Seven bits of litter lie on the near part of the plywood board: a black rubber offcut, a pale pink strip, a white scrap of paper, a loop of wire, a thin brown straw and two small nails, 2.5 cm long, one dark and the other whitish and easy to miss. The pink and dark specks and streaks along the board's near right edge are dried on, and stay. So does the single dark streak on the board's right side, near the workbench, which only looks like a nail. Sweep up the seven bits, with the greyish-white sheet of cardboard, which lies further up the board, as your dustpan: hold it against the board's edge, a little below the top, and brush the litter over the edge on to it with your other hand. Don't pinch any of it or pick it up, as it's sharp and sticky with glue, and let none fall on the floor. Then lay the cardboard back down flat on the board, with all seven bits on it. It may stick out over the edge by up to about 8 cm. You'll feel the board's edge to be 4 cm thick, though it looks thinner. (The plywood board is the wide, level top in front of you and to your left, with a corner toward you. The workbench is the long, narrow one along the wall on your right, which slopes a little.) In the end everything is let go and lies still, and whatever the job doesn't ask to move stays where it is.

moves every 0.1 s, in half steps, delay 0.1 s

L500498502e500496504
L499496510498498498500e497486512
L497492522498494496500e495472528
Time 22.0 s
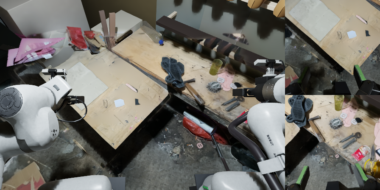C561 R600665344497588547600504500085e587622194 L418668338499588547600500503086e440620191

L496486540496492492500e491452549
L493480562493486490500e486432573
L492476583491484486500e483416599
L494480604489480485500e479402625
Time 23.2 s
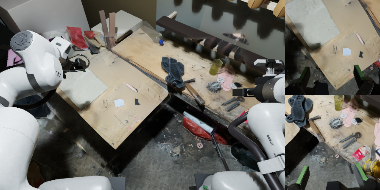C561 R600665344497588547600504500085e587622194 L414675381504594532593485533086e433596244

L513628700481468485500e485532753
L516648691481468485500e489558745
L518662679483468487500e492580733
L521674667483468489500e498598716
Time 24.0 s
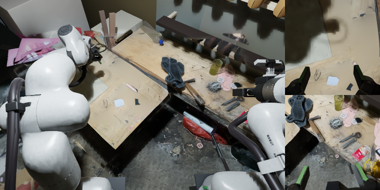C561 R600665344497588547600504500085e587622194 L420728423508599514577484562086e431616304

L522656583492478494500e508624612
L522636569492480496500e509614592
L517612557494482496500e508600572
L515584549496486498500e507580554
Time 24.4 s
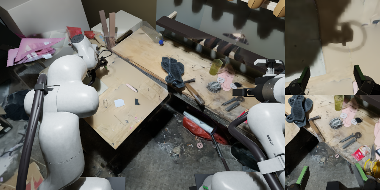C561 R600665344497588547600504500085e587622194 L423748429509599510572486568086e431629316

L510552540500488498500e506558536
L506522532502492500500e505536522
L505502526502494500500
L505492522
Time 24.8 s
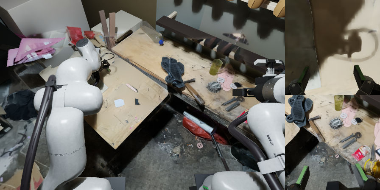C561 R600665344497588547600504500085e587622194 L423756431510599509570487570086e432636321

L505490518
L505494514
L505496512
L504498508
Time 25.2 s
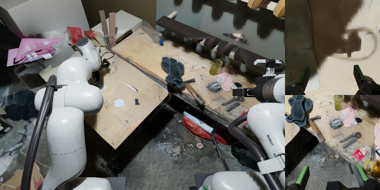C561 R600665344497588547600504500085e587622194 L424755433509599510569486571086e432637321

L502500506
hold
hold
hold
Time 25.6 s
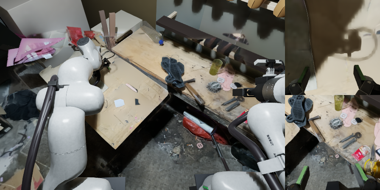C561 R600665344497588547600504500085e587622194 L424755434509599510569486571086e432637322

hold
hold
hold
L500504498500500500460
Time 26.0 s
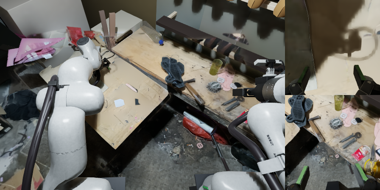C561 R600665344497588547600504500085e587622194 L424755434509599510569487571086e432638322

L500510498500500500460
L500514498500500500460
L500518498500500500460
L500520500502500500464
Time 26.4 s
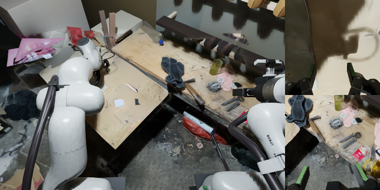C561 R600665344497588547600504500085e587622194 L424756433509599509569487572053e432638322

L500518502502500500474
L500518506502500500484
L500518508504500500494
L500516508
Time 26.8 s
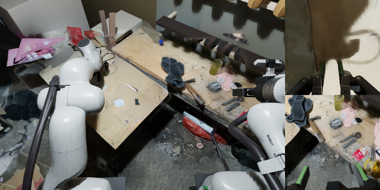C561 R600665344497588547600504500085e587622194 L424759433510599508568488572026e432639323

L498518508
L498518508
L499514510
L501516510
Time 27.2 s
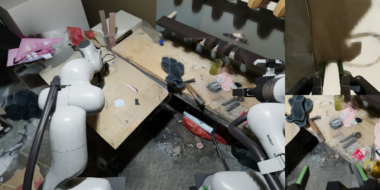C561 R600665344497588547600504500085e587622194 L424761433510599508568488572026e432640323

L501520510
L500520508
L500526508
L500532508
L500500500500500500500
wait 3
L494504494
L489508489502500500500
L483512483
L479514477504502500500
L470516468
L464516460504506500500
L459516450504508500500
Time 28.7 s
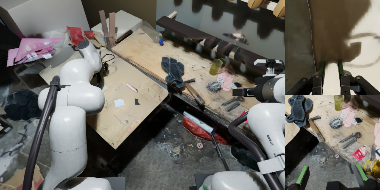C561 R600665344497588547600504500085e587622194 L422761432510599509567487573026e432640323

L457514444502510500500e477464479
L451514437502512500500
L450512433500512500500
L456508432500512500500
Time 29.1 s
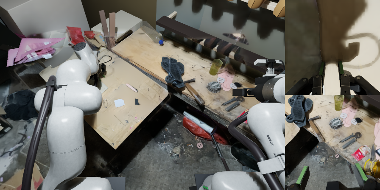C561 R600665344497588547600504500085e587622194 L417761429510599510569486571026e430638321

L460508432500514500500
L488488459500512500500
L513470483500510500500
L530480502500508500500
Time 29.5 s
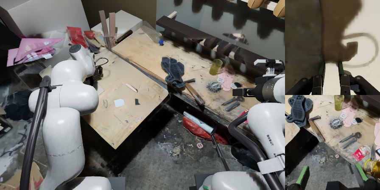C561 R600665344497588547600504500085e587622194 L414760426510599509571486569026e428635320

L539492512500508500500
L524510505
L508524496
L489530485
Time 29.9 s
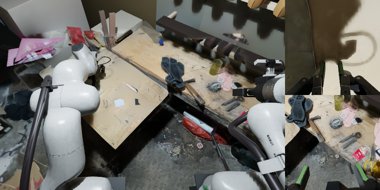C561 R600665344497588547600504500085e587622194 L418760427511599509573486567026e429635320

L477526479502504502500
L469518474502506502500
L462514464502508502500
L459516454502510502500
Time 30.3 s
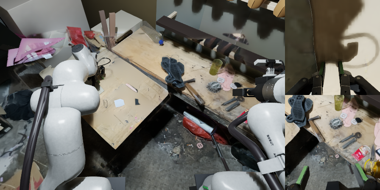C561 R600665344497588547600504500085e587622194 L417761426511599508573486567026e429635320

L457512446502510502500
L459512440502512502500
L461512436500512502500
L460512434500512502500
